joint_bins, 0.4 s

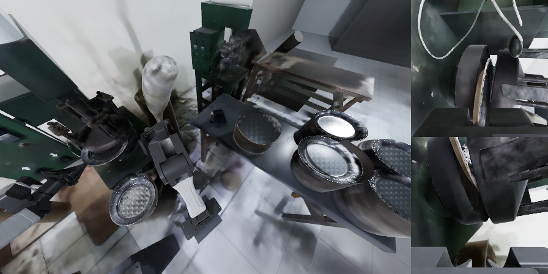R joints -7 117 61 43 -40 -82, 555 -184 114, 81 55 -18, 31 -15 94, 24. L joints 12 118 69 27 49 -71, 508 140 135, 75 -62 -24, 16 -18 97, 0. Camera -8 -210 674, 46 -34 -82, -59 -80 0

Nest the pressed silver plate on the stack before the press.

132 128 121 139 158 165 117 141 105 97 126 143 139 0
